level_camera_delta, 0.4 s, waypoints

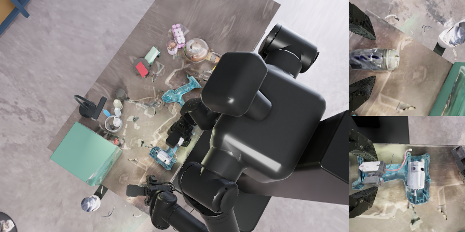R 16 1449 214, -18 95 -25, -81 0 58, 57. L -130 1459 -22, -31 95 2, 5 0 100, 78. Camera 1487, 0 97 23, 100 0 0

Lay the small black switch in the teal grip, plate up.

R500500500500501500515 L499500502500500500459
